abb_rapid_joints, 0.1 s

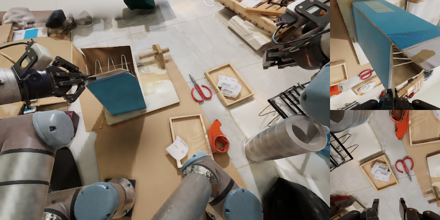R joints 45 -128 111 -96 -71 -40, 374 -279 425, 49 -2 -87, 1 100 -1, 36. L joints 102 -124 131 -133 -131 82, 350 252 379, 57 -56 -60, 81 30 50, 3. Camera 72 -1 760, 42 4 -91, 4 -100 -3
T_ROB_R: MoveAbsJ [45.1,-127.5,111.4,-95.8,-70.6,-40.5], vmax, fine, tool0;
T_ROB_R: g_MoveTo 35.7;
T_ROB_L: MoveAbsJ [102.4,-123.8,130.9,-133.1,-131.4,81.5], vmax, fine, tool0;
T_ROB_L: g_MoveTo 3.0;

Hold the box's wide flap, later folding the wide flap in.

T_ROB_R: g_MoveTo 36.5;
T_ROB_L: MoveAbsJ [101.3,-126.7,135.3,-140.9,-129.5,79.9], vmax, fine, tool0;
T_ROB_L: g_MoveTo 0.3;
